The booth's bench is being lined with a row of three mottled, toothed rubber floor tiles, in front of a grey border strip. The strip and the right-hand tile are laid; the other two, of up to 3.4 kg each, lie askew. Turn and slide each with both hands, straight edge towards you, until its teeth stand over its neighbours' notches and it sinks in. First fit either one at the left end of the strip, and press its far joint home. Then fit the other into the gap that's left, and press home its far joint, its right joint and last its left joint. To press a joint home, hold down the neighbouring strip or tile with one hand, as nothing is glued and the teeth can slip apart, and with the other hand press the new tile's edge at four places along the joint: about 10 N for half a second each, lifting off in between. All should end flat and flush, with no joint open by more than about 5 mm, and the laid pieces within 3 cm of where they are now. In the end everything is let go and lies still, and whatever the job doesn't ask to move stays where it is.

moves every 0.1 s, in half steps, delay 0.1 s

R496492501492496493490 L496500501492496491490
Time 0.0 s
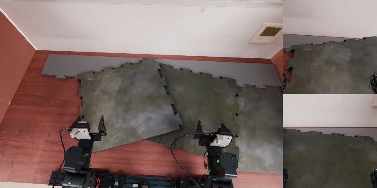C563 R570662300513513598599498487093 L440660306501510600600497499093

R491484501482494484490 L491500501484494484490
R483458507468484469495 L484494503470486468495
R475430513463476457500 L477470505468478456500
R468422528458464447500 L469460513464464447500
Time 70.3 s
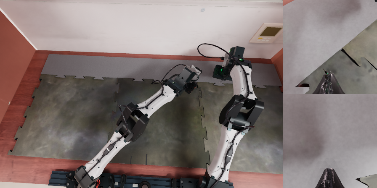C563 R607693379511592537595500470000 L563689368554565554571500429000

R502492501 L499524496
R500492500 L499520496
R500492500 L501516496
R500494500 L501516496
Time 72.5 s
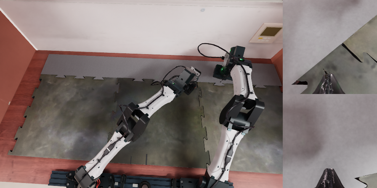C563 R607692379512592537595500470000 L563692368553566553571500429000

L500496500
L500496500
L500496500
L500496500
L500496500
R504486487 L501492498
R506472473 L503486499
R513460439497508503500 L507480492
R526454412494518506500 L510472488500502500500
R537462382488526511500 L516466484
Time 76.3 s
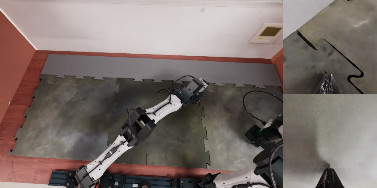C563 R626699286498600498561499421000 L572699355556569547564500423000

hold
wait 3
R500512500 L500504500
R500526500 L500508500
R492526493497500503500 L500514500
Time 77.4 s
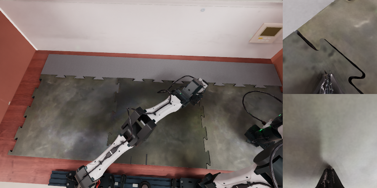C563 R627700287499600499561500421000 L573700355556568548564500423000

R473538479490500512500 L428710442463502543500
R473538479489500513500 L431704445466502542500
R473538479490500512500 L433698445467502540500
R473538479490500512500 L433698445467502538500
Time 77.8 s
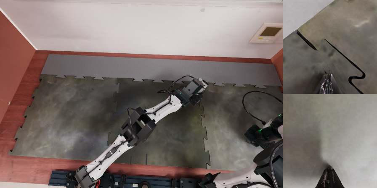C563 R627700287499600499561500421000 L573700355556568547564500423000

R473538479490500512500 L433698445467502538500
R473536479490500512500 L435696446467502538500
R473536479490500512500 L435692446467502538500
R473536479490500512500 L465604472481502519500
R473536479490500512500 L495514496497502501500
R473538479490500512500 L497474489
R473538479490500512500 L498436480494504505500
R473536479489500513500 L497428417486512519500
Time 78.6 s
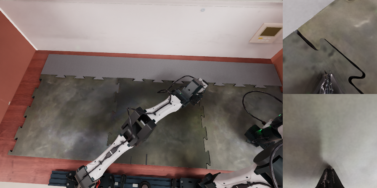C563 R627700287499600499561500421000 L572700354554570546564501423000

R473536479490500512500 L501422358478520529500
R473538479490500512500 L510440340479524527500
R473538479490500512500 L521458352484524518500
R473536479490500512500 L514482416492514506500
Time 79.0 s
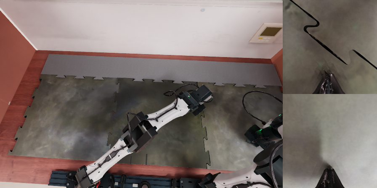C563 R627700287499600499561500421000 L571700329540587528555502416000

R473536479490500512500 L503498471
R473536479490500512500 L488524492494500500500
R473536479490500512500 L476552490489500507500
R473538479490500512500 L455604475481500519500
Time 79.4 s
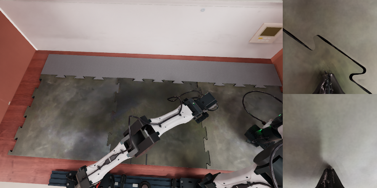C563 R627700287499600499561500421000 L571700326541587529553503415000

R473538479489500513500 L434654463473500531500
R473536479490500512500 L436652463473500531500
R473536479490500512500 L440646464474500530500
R473538479490500512500 L440644464474500530500
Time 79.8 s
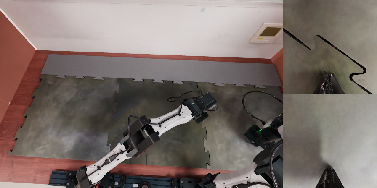C563 R627700287499600499561500421000 L571700326541586529553503415000

R473538479490500512500 L440644464474500530500
R473536479490500512500 L440644464476500530500
R473536479490500512500 L440644464474500530500
R473536479490500512500 L468576482485500514500
R473536479490500512500 L494510498494502498500
R473538479490500512500 L495474490493502502500
R473538479490500512500 L495436482493504502500
R473536479490500512500 L496428427488512511500
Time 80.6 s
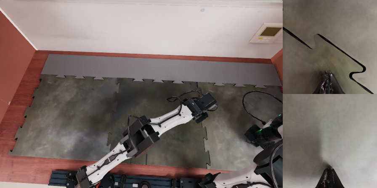C563 R627700287499600499561500421000 L568700324537589526553503415000

R473536479490500512500 L508422381487520515500
R473536479490500512500 L521438360488526511500
R473536479490500512500 L531454363490526505500
R473536479490500512500 L523478419493514496500
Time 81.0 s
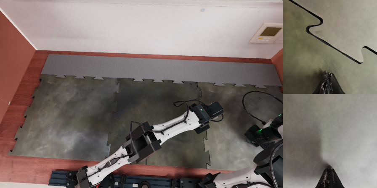C563 R627700287499600499561500421000 L568700304525596515542504409000

R473538479489500513500 L508498469496504492500
R473538479489500513500 L491520489492500498500
R473536479490500512500 L480542491490500505500
R473538479490500512500 L459584483484500518500
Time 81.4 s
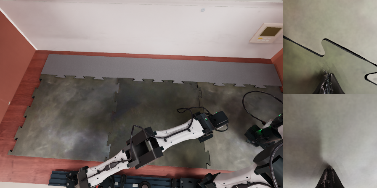C563 R627700287499600499561500421000 L569700300527595516540504408000

R473538479490500512500 L442626471478500529500
R473536479490500512500 L444624472478500529500
R473536479489500513500 L444620472478500529500
R473536479490500512500 L446620472480500529500
R473538479490500512500 L446620472481500528500
R473538479490500512500 L446618472481500528500
R473536479490500512500 L444620472478500529500
R473536479490500512500 L474562483486500512500
R473536479490500512500 L497508495492500498500
R473538479490500512500 L496474486492502500500
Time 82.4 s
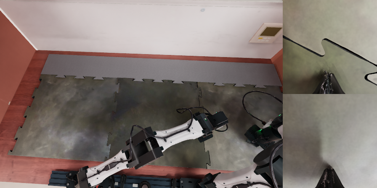C563 R627700287499600499561500421000 L569700300527595516540504408000

R473538479490500512500 L498436479491504501500
R473536479490500512500 L499426418489516507500
R473536479490500512500 L516424369492526506500
R473536479490500512500 L516460342491530508500
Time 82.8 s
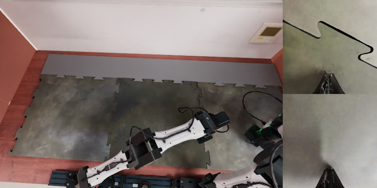C563 R627700287499600499561500421000 L564697291516598509535503406000

R473536479490500512500 L523474352493528502500
R473538479490500512500 L515494419495514494500
R473538479489500513500 L503516471495504494500
R473536479489500513500 L487520507496496499500
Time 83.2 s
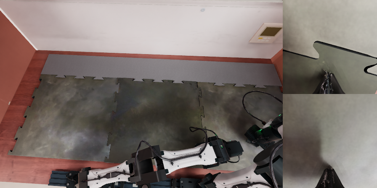C563 R627700287499600499561500421000 L568700271514599506520503402000

R473538479490500512500 L477536512494496506500
R473536479490500512500 L458572506490496518500
R473538479489500513500 L439608502489496530500
R473538479489500513500 L441606502489496530500
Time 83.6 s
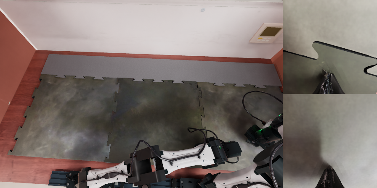C563 R627700287499600499561500421000 L568700271516599506520503402000

R473538479490500512500 L443604501489496530500
R473538479490500512500 L443602501489496528500
R473538479489500513500 L443604501489496528500
R473538479489500513500 L443602501489496528500
R473538479490500512500 L444600503489496528500
R476532482490500512500 L470554507491496514500
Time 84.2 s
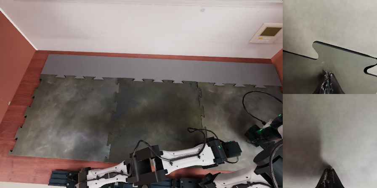C563 R627700287499600499561500421000 L568700271516598506520503402000

R480528485493500510500 L494508513496496501500
R488486490496500505500 L494462513496496501500
R495446496497500501500 L496412513496496499500
R498442499 L503426516497496497500
R517442514507500492500 L521456519498496487500
R520452515508500488500 L510488516496496492500
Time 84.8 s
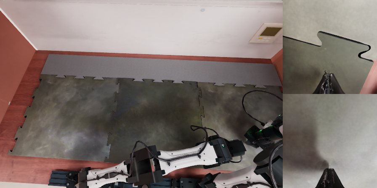C563 R625697285494600495561500421000 L567693271514599506520503402000

R515458511507500490500 L504494514495496494500
R515462511507500492500 L500494513495496496500
R515464511507500492500 L498494512
R515464511507500490500 L498492512
